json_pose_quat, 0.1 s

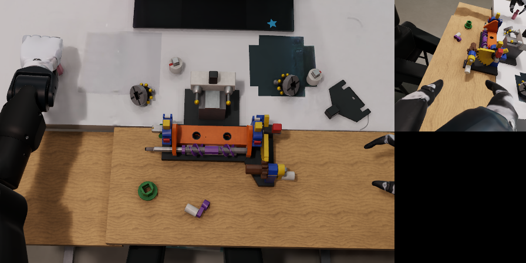R 426 -295 184, -14 82 -55, 96 26 15, 58, tips 11 85 165, 13 159 178, -5 101 117, -19 108 113, -38 117 111. L 636 346 45, 6 2 -100, 100 2 6, 35, tips 10 101 158, 11 159 162, 26 112 111, 34 109 111, 57 108 108. Camera 119 -9 1117, 35 3 -94, 10 -100 0
{"right": {"position": [0.426, -0.295, 0.184], "rotation": [0.334, -0.508, -0.719, -0.338], "gripper": 0.058, "thumb": [0.011, 0.085, 0.165], "index": [0.013, 0.159, 0.178], "middle": [-0.005, 0.101, 0.117], "ring": [-0.019, 0.108, 0.113], "little": [-0.038, 0.117, 0.111]}, "left": {"position": [0.636, 0.346, 0.045], "rotation": [0.013, 0.700, 0.714, 0.026], "gripper": 0.035, "thumb": [0.010, 0.101, 0.158], "index": [0.011, 0.159, 0.162], "middle": [0.026, 0.112, 0.111], "ring": [0.034, 0.109, 0.111], "little": [0.057, 0.108, 0.108]}}

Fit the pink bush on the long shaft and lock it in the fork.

{"right": {"rotation": [0.333, -0.508, -0.718, -0.338], "gripper": 0.064, "index": [0.013, 0.158, 0.178]}, "left": {"position": [0.637, 0.349, 0.041], "rotation": [0.015, 0.698, 0.716, 0.022], "gripper": 0.041, "middle": [0.026, 0.113, 0.111]}}
